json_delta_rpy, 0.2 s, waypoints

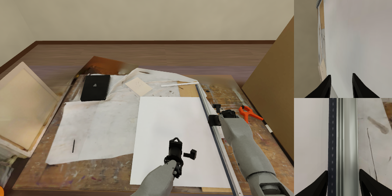R 735 -376 51, 50 -1 -87, -4 -100 -1, 43. L 573 -106 94, 87 -27 -42, -43 1 -90, 29. Base. Camera 158 58 850, 71 0 -70, -1 -100 -1

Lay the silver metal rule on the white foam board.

{"right": {"position": {"x": 2.6, "y": 16.3, "z": -5.0}, "rotation": {"roll": -0.5, "pitch": 0.0, "yaw": -0.3}, "grip": 0.00}, "base": {"forward": -0.2, "left": 0.0, "turn_left": 0.0}}
